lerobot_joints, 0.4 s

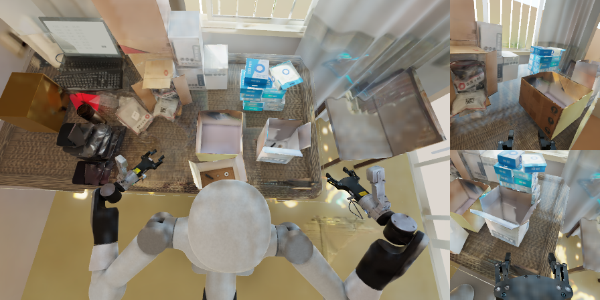R joints -69 43 108 -123 54 59 65, 256 -434 352, 76 30 -58, 37 -93 1, 69. L joints 61 41 -55 -122 -56 15 -46, 320 353 207, 79 -54 -29, -53 -84 11, 46. Camera 80 10 1119, 30 2 -95, 7 -100 0
{"right_j1.pos": -68.5, "right_j2.pos": 43.1, "right_j3.pos": 108.2, "right_j4.pos": -123.3, "right_j5.pos": 54.3, "right_j6.pos": 58.5, "right_j7.pos": 65.1, "right_grip.pos": 100, "left_j1.pos": 60.5, "left_j2.pos": 40.7, "left_j3.pos": -55.2, "left_j4.pos": -122.1, "left_j5.pos": -56.3, "left_j6.pos": 15.5, "left_j7.pos": -45.6, "left_grip.pos": 67}

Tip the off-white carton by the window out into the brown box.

{"right_j1.pos": -68.5, "right_j2.pos": 43.1, "right_j3.pos": 108.2, "right_j4.pos": -123.3, "right_j5.pos": 54.3, "right_j6.pos": 58.5, "right_j7.pos": 65.1, "right_grip.pos": 100, "left_j1.pos": 37.0, "left_j2.pos": 62.5, "left_j3.pos": -25.0, "left_j4.pos": -108.7, "left_j5.pos": -63.4, "left_j6.pos": 5.6, "left_j7.pos": -45.6, "left_grip.pos": 65}
